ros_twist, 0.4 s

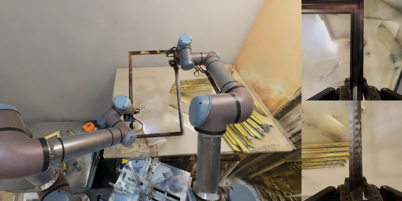R 842 -233 284, 42 0 -91, 1 100 1, 27. L 525 119 135, 42 -1 -91, 0 100 -1, 27. Camera -64 -16 940, 66 -1 -75, -3 -100 -2

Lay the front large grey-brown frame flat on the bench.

right_twist: {linear: {x: -0.005, y: 0.019, z: -0.052}, angular: {x: 0.01, y: 0.10, z: -0.01}}
right_gripper: {position: 0.000}
left_twist: {linear: {x: -0.019, y: 0.019, z: -0.021}, angular: {x: 0.00, y: 0.10, z: 0.00}}
left_gripper: {position: 0.000}
